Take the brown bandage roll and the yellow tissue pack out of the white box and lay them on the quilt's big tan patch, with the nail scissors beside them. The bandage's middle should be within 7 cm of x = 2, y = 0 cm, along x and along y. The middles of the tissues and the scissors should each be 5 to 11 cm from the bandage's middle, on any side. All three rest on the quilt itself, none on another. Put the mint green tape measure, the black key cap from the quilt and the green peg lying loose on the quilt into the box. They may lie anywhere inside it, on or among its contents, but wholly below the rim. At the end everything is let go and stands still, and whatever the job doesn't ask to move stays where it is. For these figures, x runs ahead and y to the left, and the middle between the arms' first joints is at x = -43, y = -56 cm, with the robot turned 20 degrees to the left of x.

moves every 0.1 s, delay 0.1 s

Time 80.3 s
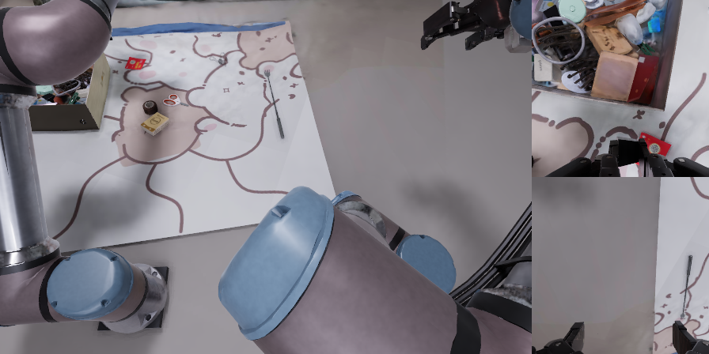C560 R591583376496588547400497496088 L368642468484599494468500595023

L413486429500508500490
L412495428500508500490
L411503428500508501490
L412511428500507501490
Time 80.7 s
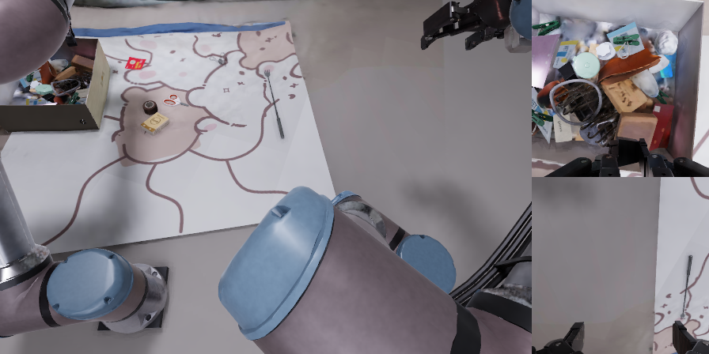C560 R591583376496588547400497496088 L347638451484599496474500597023

L413518429500507500490
L415529431500506500490
L417537433500506500490
L428547441500505500490
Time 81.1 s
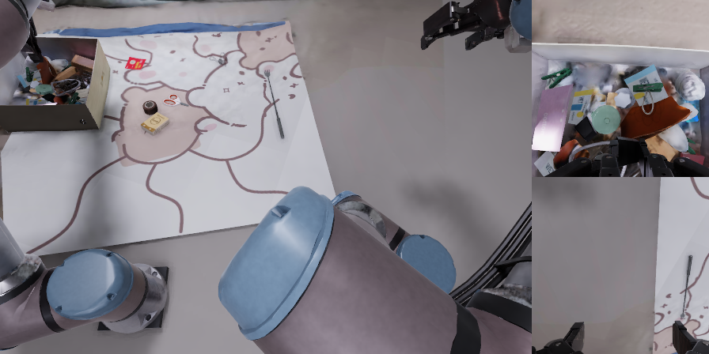C560 R591583376496588547400497496088 L326643434483598497480500598023

L439554450500504500490
L457555464500503500490
L472554476
L484548486
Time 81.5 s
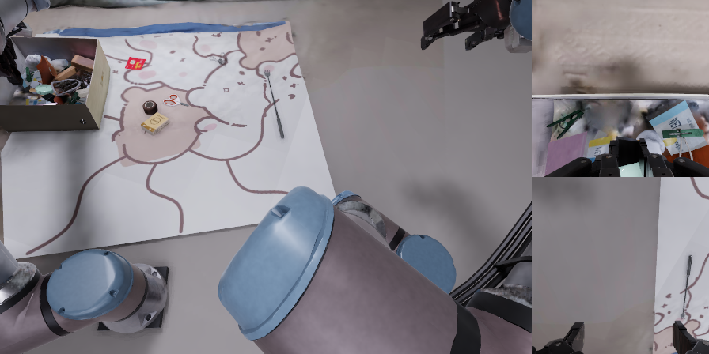C560 R591583376496588547400497496088 L313655423483598498483499599023

L492540492
L496528496
L498519498
L499512499
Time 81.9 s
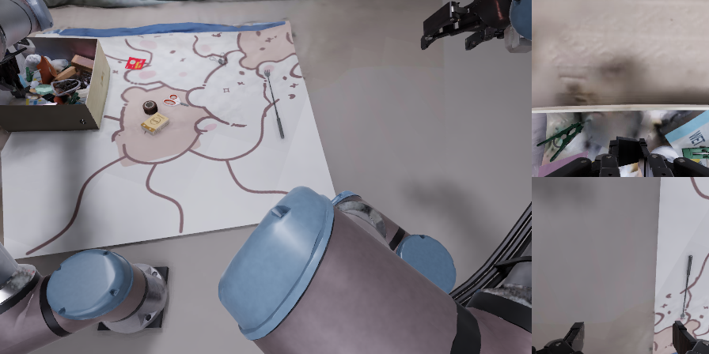C560 R591583376496588547400497496088 L311663421483598498484499599023

L499508499
L500506499
L500505499
L500503500
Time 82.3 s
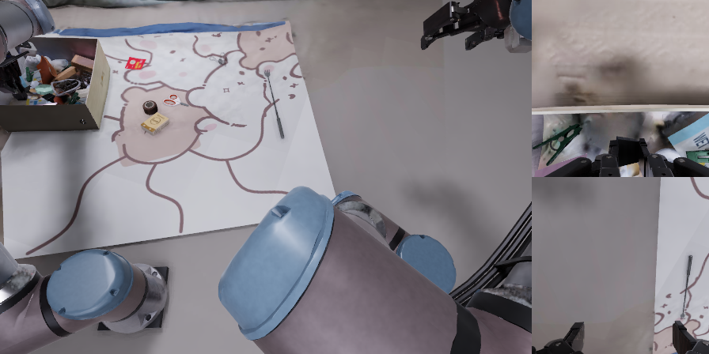C560 R591583376496588547400497496088 L311664421483598498484499599023

hold
hold
hold
hold
